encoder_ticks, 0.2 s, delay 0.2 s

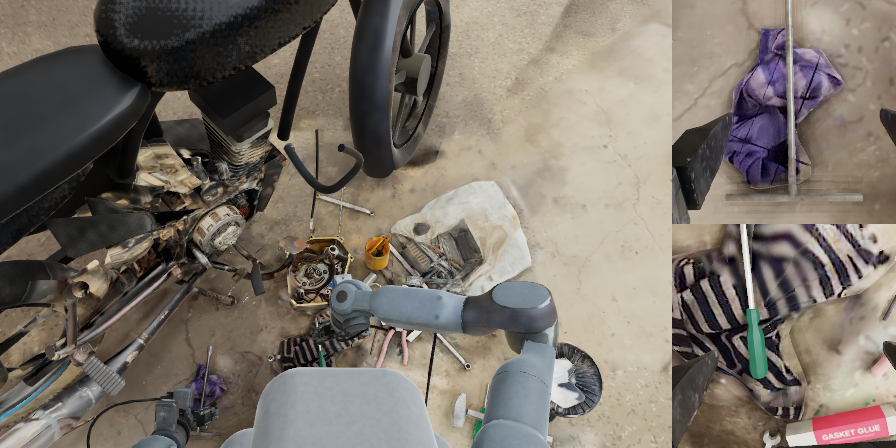R joints 2 67 -77 85 141 -23 55, 390 -22 115, 0 7 -100, 14 -99 -7, 100. L joints 113 -53 -32 -113 -40 26 -11, 241 327 111, 53 -4 -85, -4 -100 2, 88. Camera -12 13 1475, 48 -2 -88, -1 -100 2
2068,2811,1173,3012,3652,1788,2676,100,3332,1440,1689,765,1596,2340,1921,88

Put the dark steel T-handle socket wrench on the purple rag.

2083,2816,1156,3013,3663,1794,2666,101,3370,1463,1679,733,1570,2328,1903,101
